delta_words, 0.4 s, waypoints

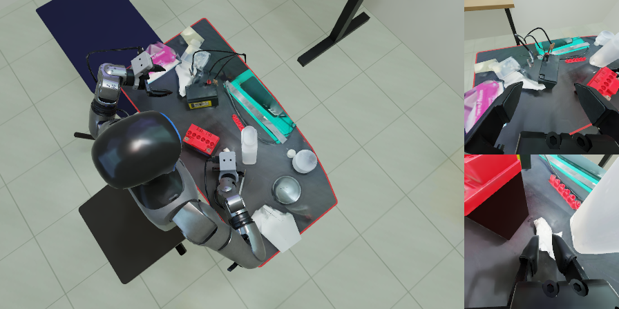R -15 885 203, -1 61 79, 100 -4 4, 19. L -212 733 420, 79 57 23, 32 -5 -95, 82. Camera 905, 0 97 24, 100 0 0

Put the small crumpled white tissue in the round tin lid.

R up 32 near 19 tipleft 1 close 19 L right 0
